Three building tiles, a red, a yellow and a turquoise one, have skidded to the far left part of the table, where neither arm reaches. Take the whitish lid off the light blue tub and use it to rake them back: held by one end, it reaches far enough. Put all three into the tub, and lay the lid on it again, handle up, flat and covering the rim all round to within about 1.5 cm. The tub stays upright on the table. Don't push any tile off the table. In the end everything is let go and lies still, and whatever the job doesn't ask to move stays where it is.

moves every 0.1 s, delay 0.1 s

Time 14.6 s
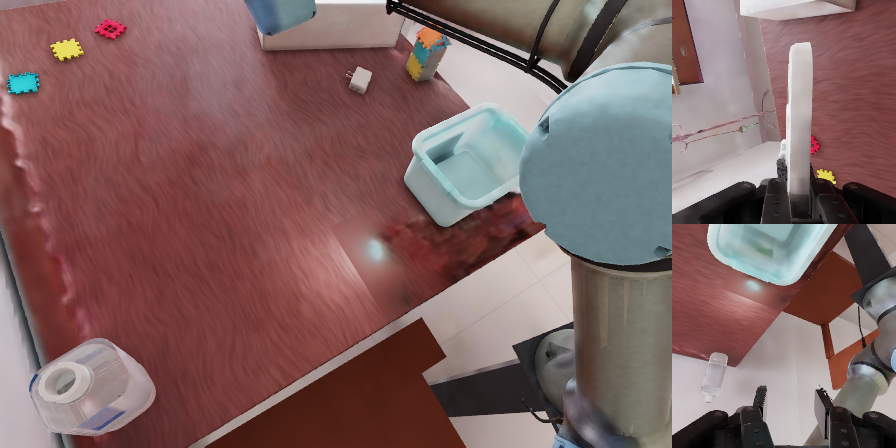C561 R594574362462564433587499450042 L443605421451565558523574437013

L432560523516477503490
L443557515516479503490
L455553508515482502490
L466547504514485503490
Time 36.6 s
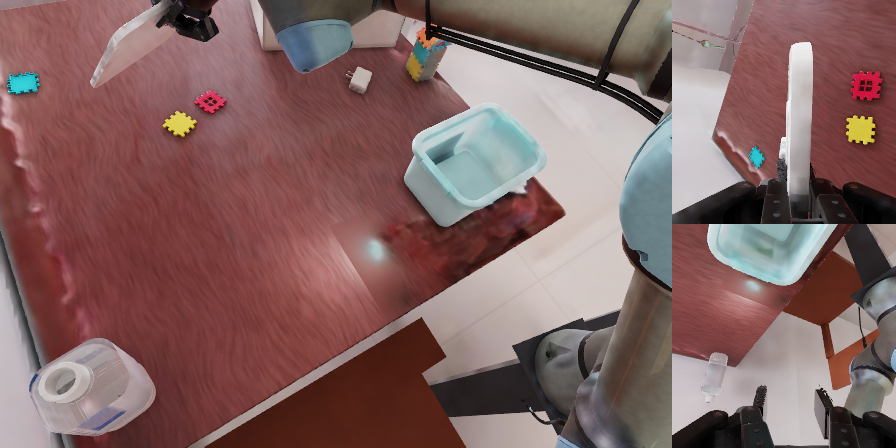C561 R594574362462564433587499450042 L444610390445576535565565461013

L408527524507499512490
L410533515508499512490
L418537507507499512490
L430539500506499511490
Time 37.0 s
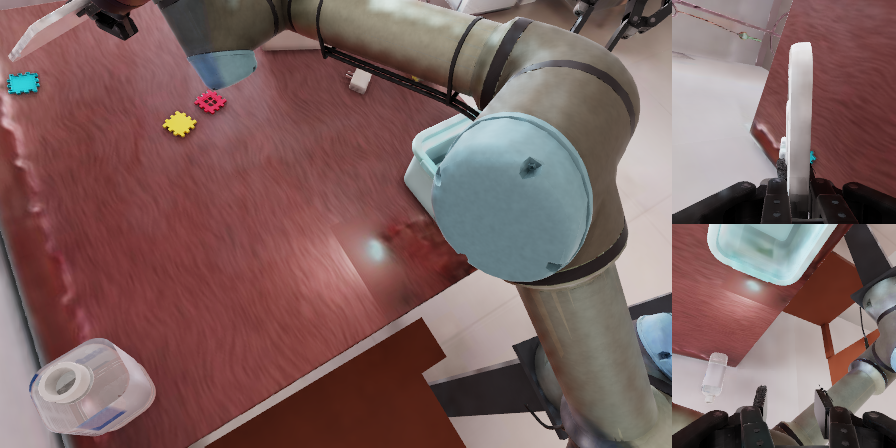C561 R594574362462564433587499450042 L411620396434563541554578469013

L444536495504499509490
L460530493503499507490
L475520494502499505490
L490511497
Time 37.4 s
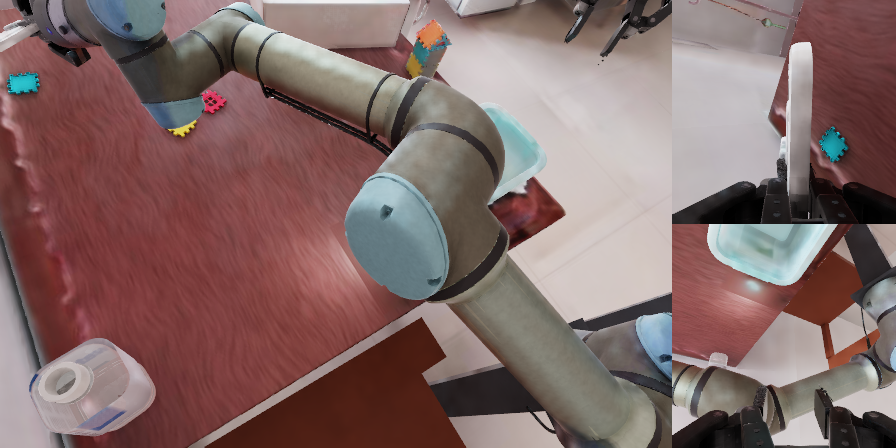C561 R594574362462564433587499450042 L395630394427554543546584473013

L497504499
hold
hold
hold
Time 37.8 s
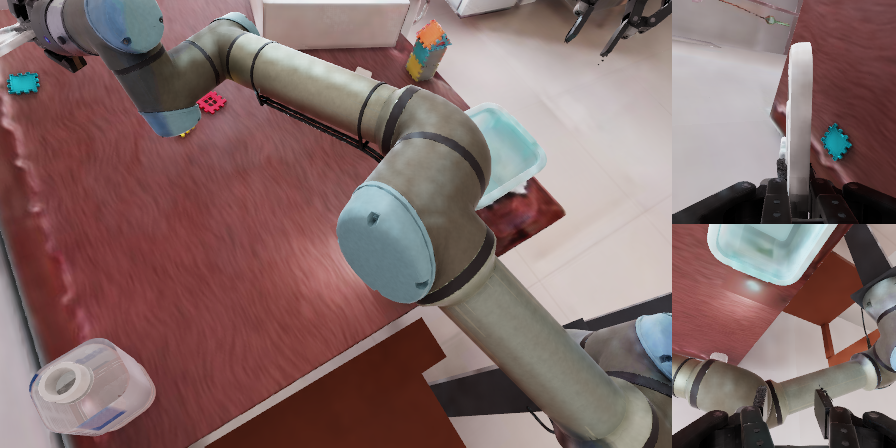C561 R594574362462564433587499450042 L394631394427553543545585473013

hold
L499507499
L500513499
L500517500
L500518500
L500519500
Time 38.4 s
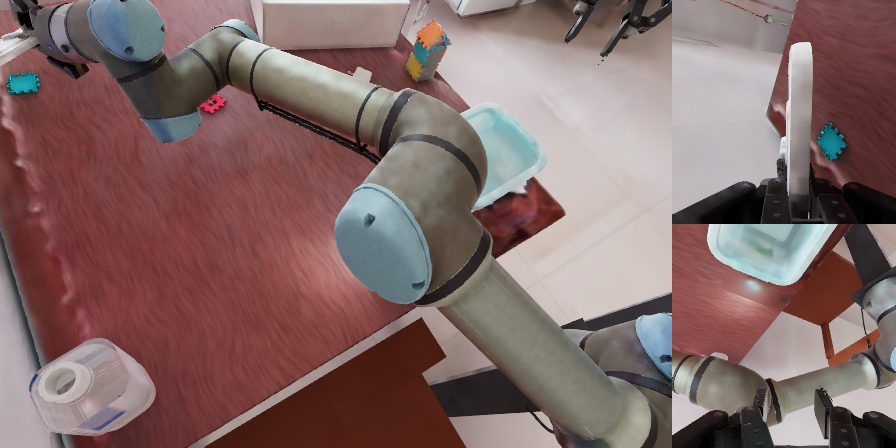C561 R594574362462564433587499450042 L394636394427553543546585473013

L500517500
L500517500
L500515500
L500514500
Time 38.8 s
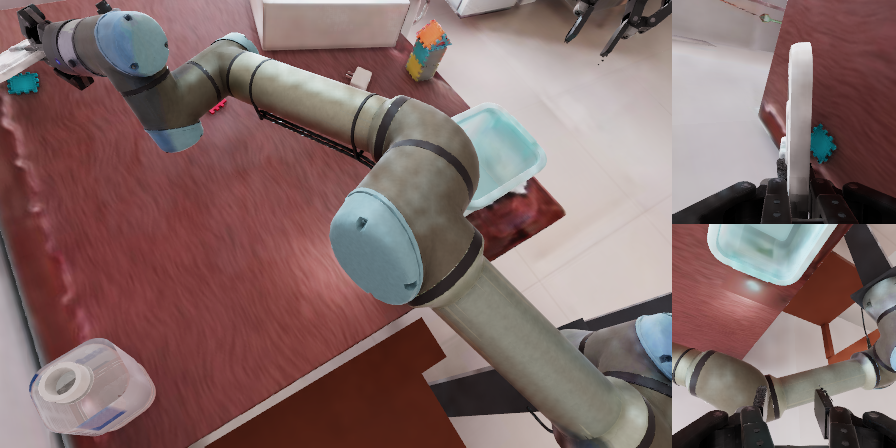C561 R594574362462564433587499450042 L394641394427553543546585473013

L500514500
L500512500
L505505497500500499490
L511500494499500498490
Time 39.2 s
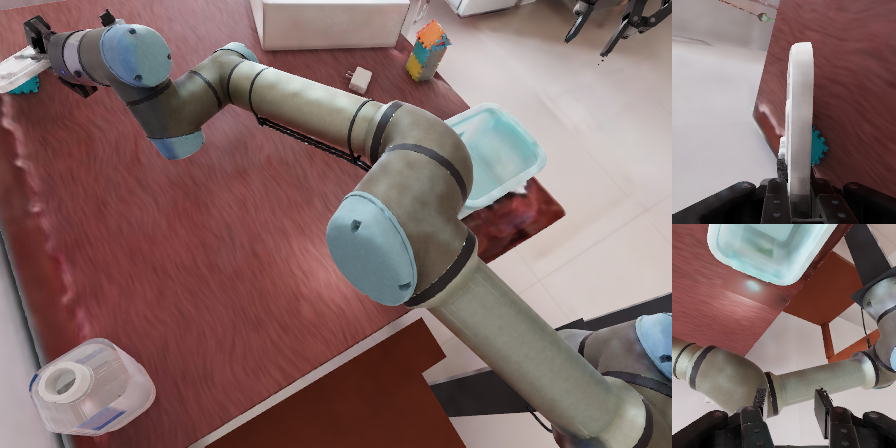C561 R594574362462564433587499450042 L394645394427553543545585473013

L515498492499500497490
L514492492499500498490
L514492493499500498490
L515492492499501498490
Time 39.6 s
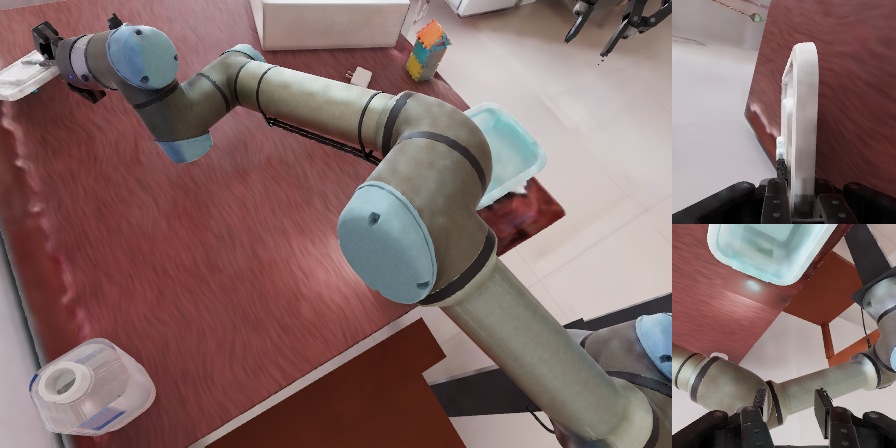C561 R594574362462564433587499450042 L399645391428556542548583472014

L515493493499501498490
L515493493499501498490
L509494494
L509494494499500499490
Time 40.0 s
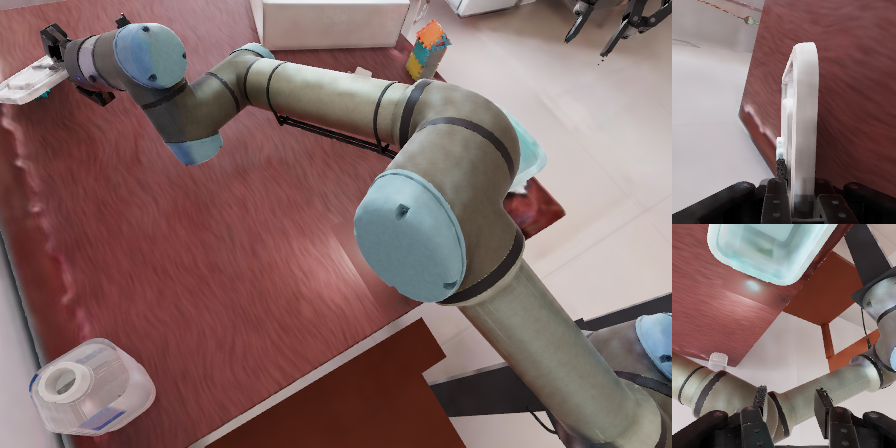C561 R594574362462564433587499450042 L405643388430559541550581470014

L510495494499500498490
L514494492
L515494492499500498490
L515494492499500498490
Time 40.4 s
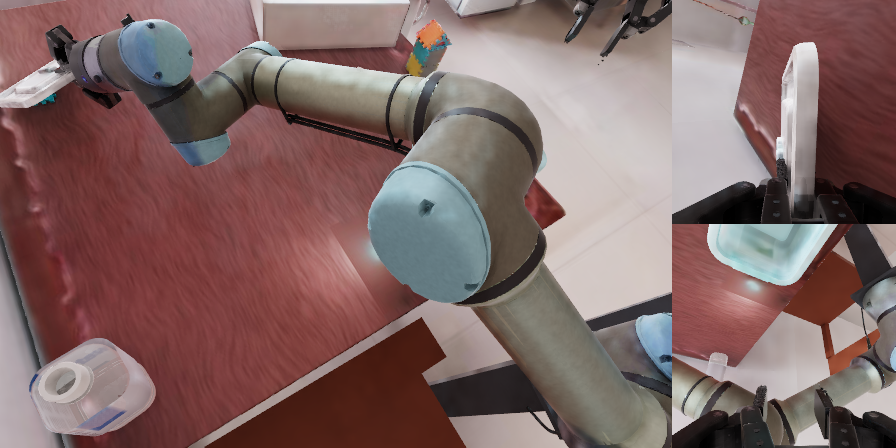C561 R594574362462564433587499450042 L408642385432561540552579469014

L515494492498500497490
L515494493
L515495493499500498490
L515494493499500498490
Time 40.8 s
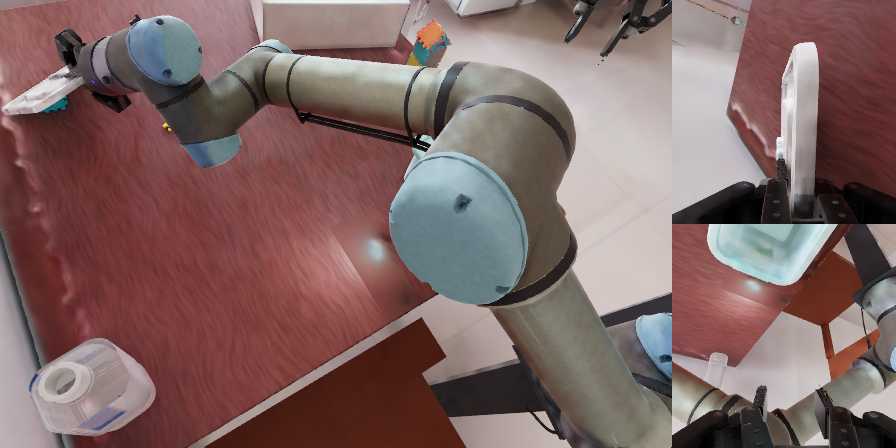C561 R594574362462564433587499450042 L414641382433564539555577467014

L514493492
L515493492499500498490
L515494492499500498490
L515493493499500497490
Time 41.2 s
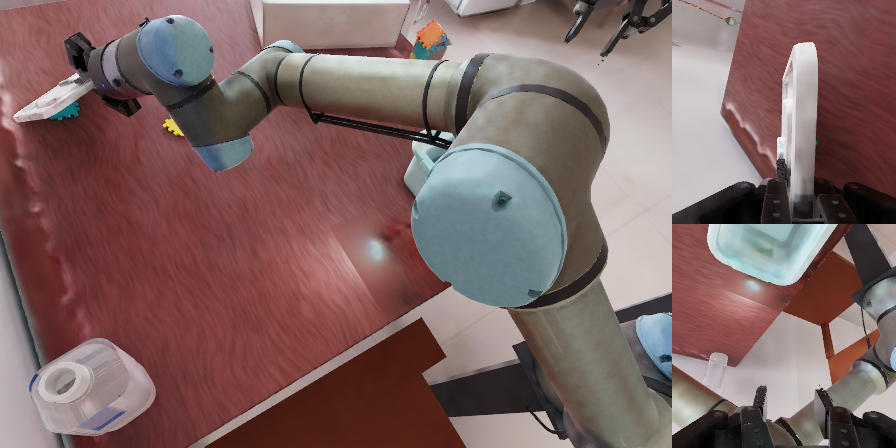C561 R594574362462564433587499450042 L419640379435566538557575466014

L515494493498500497490
L515494493
L514495493499500498490
L514495492499500498490
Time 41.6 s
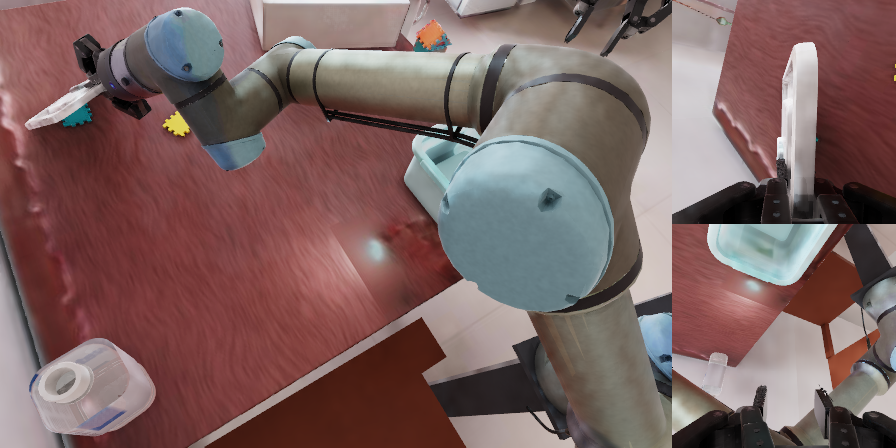C561 R594574362462564433587499450042 L423639377437569537559573465014

L514494493
L515494492499500498490
L515494492499500498490
L515494492499500497490
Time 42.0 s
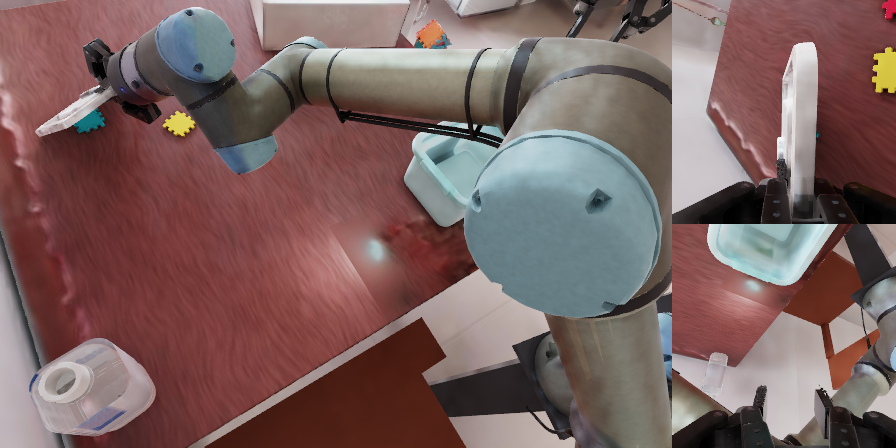C561 R594574362462564433587499450042 L428638374439571536561571464014

L515494492498500498490
L515494493499500498490
L513495493499500498490
L513495493499500498490
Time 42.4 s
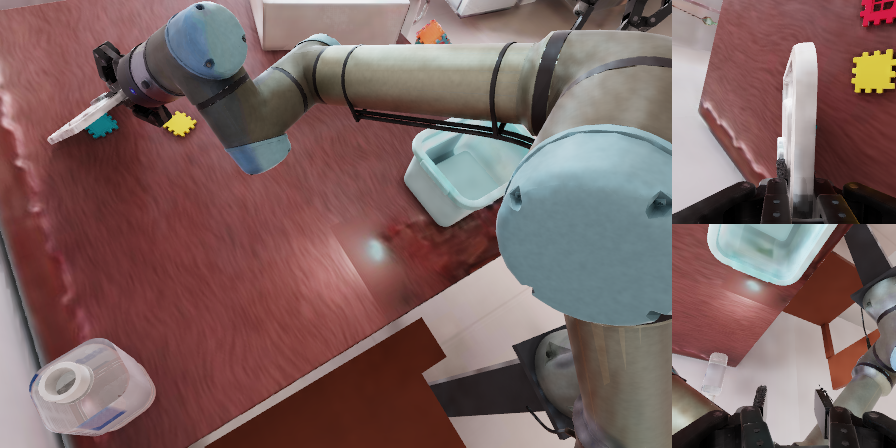C561 R594574362462564433587499450042 L434636371441573534563568463014

L514495492499500498490
L515495491498500498490
L515495492499500497490
L515495492499500497490
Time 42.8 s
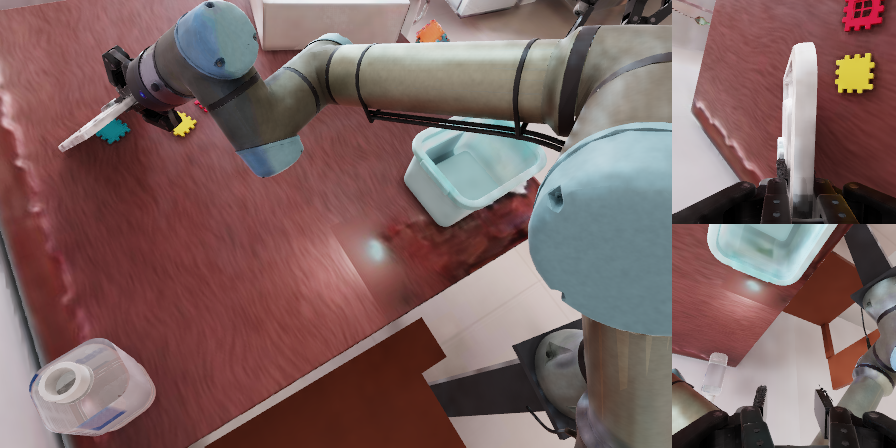C561 R594574362462564433587499450042 L438635368443575533565566462014

L515495492499500498490
L515495491498500498490
L512495493
L513495493499500498490
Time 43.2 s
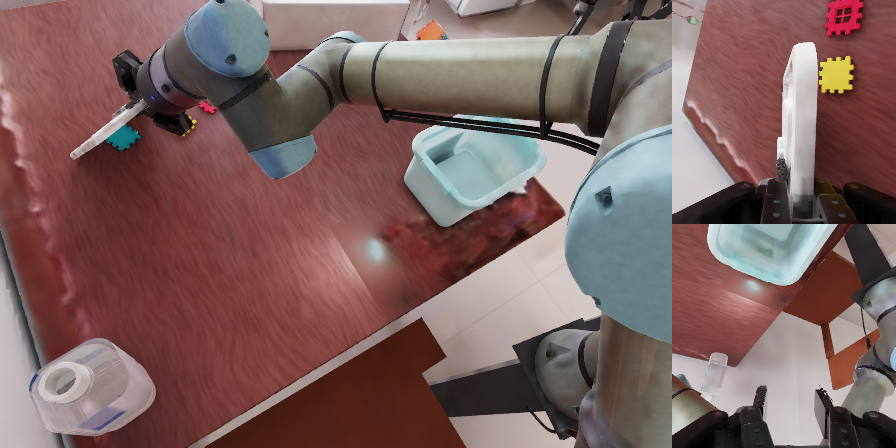C561 R594574362462564433587499450042 L443634365446578531567563460014

L513496493499500498490
L516495492499500497490
L515495492499500497490
L516495492499500498490
